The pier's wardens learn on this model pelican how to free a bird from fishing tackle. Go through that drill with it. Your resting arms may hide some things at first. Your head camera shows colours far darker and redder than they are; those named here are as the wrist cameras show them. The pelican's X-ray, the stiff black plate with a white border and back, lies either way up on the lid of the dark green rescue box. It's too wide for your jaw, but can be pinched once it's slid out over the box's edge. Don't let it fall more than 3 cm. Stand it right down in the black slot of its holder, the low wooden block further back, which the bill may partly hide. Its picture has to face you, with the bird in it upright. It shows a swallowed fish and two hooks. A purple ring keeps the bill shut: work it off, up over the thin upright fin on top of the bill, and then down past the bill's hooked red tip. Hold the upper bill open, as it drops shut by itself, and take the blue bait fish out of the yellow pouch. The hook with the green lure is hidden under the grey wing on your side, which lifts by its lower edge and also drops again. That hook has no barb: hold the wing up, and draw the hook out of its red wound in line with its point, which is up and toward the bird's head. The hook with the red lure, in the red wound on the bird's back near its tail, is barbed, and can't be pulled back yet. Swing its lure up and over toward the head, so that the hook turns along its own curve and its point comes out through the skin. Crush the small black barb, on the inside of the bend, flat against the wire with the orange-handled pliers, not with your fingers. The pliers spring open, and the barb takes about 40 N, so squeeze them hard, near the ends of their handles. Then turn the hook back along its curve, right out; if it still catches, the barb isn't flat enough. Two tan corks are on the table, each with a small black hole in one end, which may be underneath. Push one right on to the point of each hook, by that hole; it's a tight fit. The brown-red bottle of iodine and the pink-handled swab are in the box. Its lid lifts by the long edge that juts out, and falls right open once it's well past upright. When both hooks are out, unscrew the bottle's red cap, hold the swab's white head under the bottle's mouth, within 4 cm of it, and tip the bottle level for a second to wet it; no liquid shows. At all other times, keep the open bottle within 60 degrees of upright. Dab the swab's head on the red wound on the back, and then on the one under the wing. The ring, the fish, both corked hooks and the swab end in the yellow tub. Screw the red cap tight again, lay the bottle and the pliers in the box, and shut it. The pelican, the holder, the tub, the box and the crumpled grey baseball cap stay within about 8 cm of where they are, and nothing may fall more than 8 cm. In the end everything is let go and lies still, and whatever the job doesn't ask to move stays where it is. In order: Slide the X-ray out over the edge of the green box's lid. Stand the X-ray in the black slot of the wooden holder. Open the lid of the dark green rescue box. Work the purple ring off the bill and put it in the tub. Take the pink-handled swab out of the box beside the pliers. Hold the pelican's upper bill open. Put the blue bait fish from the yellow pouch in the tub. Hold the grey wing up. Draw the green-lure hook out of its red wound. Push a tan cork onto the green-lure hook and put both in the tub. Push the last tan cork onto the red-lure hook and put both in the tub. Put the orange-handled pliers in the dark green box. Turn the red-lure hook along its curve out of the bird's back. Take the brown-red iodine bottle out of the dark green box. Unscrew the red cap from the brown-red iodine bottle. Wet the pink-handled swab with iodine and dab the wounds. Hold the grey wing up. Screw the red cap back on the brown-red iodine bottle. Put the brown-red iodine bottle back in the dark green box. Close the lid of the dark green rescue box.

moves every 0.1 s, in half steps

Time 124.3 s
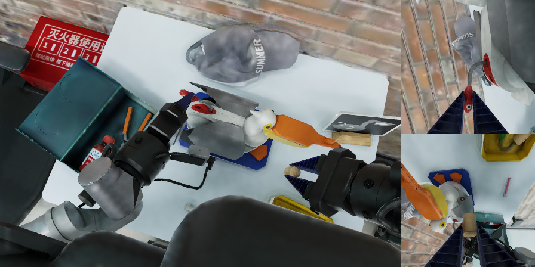C575 R545668276457585530455509411022e611628199 L497680321553537576473593473016e408649229

L496502501500500500485
L496502501500498500485
L496502501500498500485
L492506502495500485490
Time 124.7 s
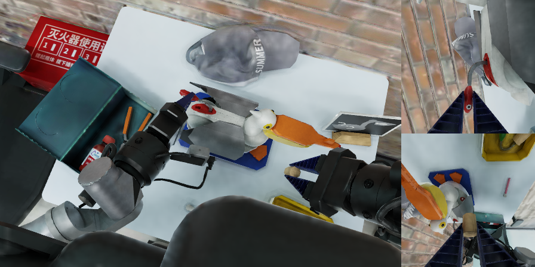C575 R545668276457585530455509411022e611628199 L497680321553537576474593473016e408649229

L490510503490500470490
L487512504488498468490
L489512504488498468490
L489514504489500466490
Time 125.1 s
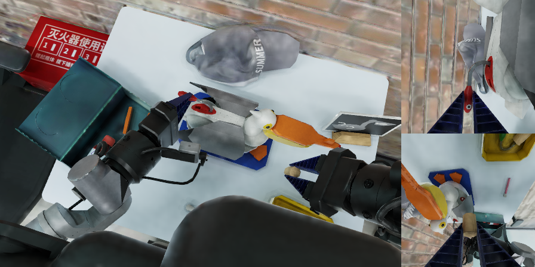C575 R545668276457585530455509411022e611628199 L496682322563528573500593464016e408648224

L489516504489500466490
L490516503487498466490
L492516502487498466490
L494516502487500466490
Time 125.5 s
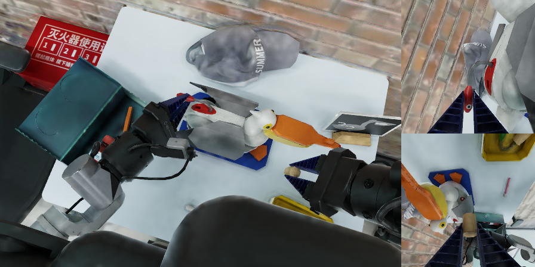C575 R545668276457585530455509411022e611628199 L495685322568517571524587456016e411650221

L494518502487500466490
L497516499489500466490
L499516498487500466490
L499522498485500467490
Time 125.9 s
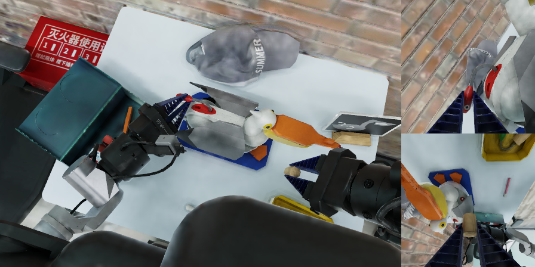C575 R545668276457585530455509411022e611628199 L495685323571506570542576451017e414652221

L501528497485498467490e539520496
L503524495488498483490e534514489
L504520492494500500490
L507516489495500504490
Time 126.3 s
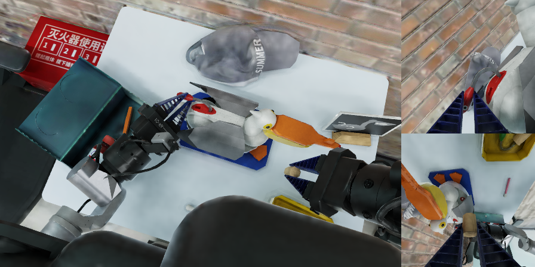C575 R545668276457585530455509411022e611628199 L496685323571497570554566448017e419654220

L511514488495500504490
L513500487
L515486487
L515488487
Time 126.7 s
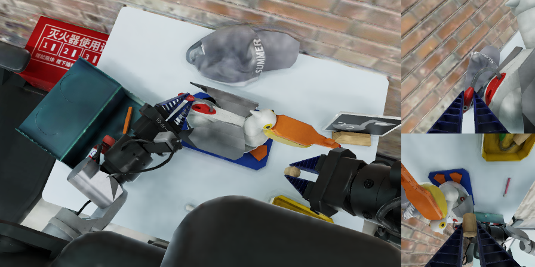C575 R545668276457585530455509411022e611628199 L496684323571500571553566447017e418654219

L509494489
L510496491
L510496491
L510496491
L510496492
L510496492
L510496492
L510496492
L510496492
L510496492
L510496492
L510496492
L508502493
L508508493
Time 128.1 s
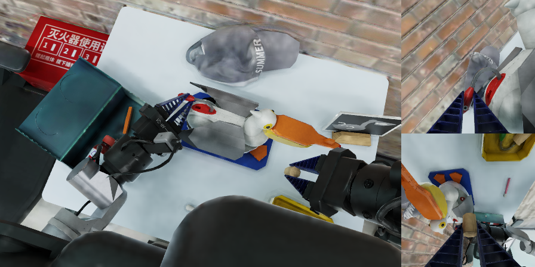C575 R545668276457585530455509411022e611628199 L496684323571500571553566447017e418653219

L508508493
L508510491
L506514492
L508512491
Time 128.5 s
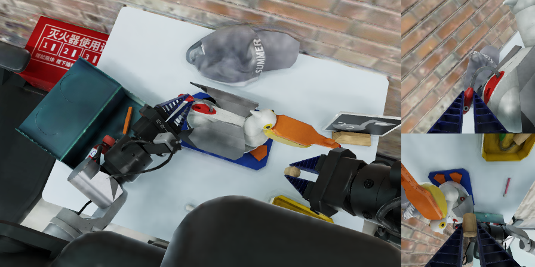C575 R545668276457585530455509411022e611628199 L496685323571499571553566447016e419654219

L508514491
L506518492
L508516491
L508510491
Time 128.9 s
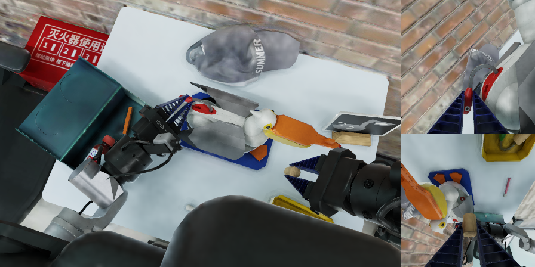C575 R545668276457585530455509411022e611628199 L496687323571500571554566447016e420654220

L510506491
L509504489
L509504489
L509504489
L509504489
L510504491
L510504491
L509504489
L509504489
L510504491
L510504491
L509504489
L511502488
L515502487
L516500484
L518500484
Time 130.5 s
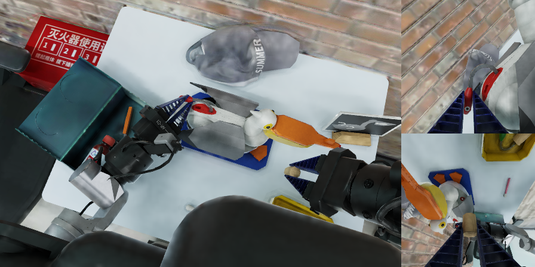C575 R545668276457585530455509411022e611628199 L496687323570500571554566447016e420654219

L520496483
L520494483
L520494483
L520490485
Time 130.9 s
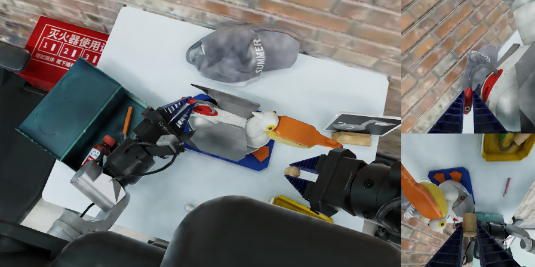C575 R545668276457585530455509411022e611628199 L498686322570501571553566447016e420654218

L521476487
L521464487
L515474489
L501494497
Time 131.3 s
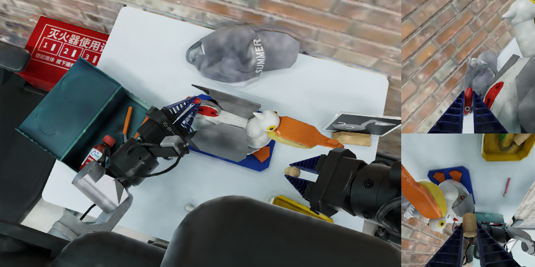C575 R545668276457585530455509411022e611628199 L501682320571500570553566446016e418653218

hold
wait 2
L504486480504514505490
L508472460508528510490
L510466453510532511490
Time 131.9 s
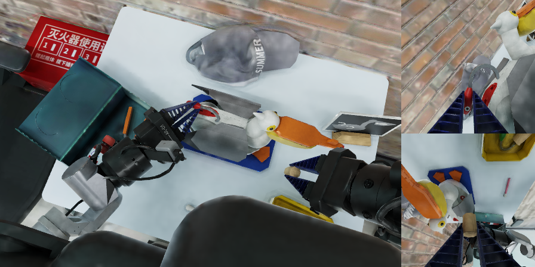C575 R545668276457585530455509411022e611628199 L501679315580502560542570442016e410649221

L514464451509532510490
L514464451509532510490
L512462452512532511490
L512464452512532511490
